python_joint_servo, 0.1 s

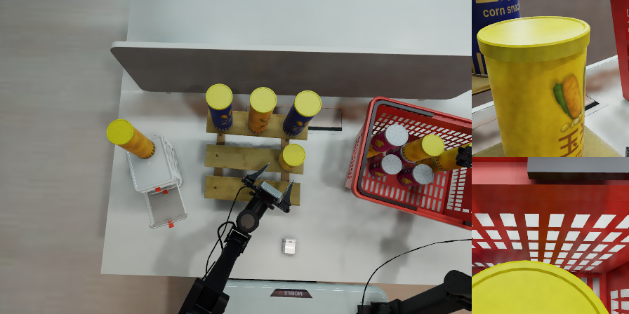R joints -23 122 130 -59 -7 -6, 511 -500 237, 59 -14 -79, -25 -97 -1, 67. L joints -27 100 42 57 7 2, 432 68 182, 83 -55 -5, -55 -84 1, 87. Camera 315 193 1079, 19 1 -98, 4 -100 -1
right.servo_j([-0.407, 2.126, 2.266, -1.033, -0.119, -0.112])
right.gripper.move(0.067)
left.servo_j([-0.465, 1.748, 0.727, 0.998, 0.125, 0.029])
left.gripper.move(0.087)

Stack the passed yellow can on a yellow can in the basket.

right.servo_j([-0.408, 2.114, 2.267, -1.020, -0.105, -0.115])
right.gripper.move(0.026)
left.gripper.move(0.088)
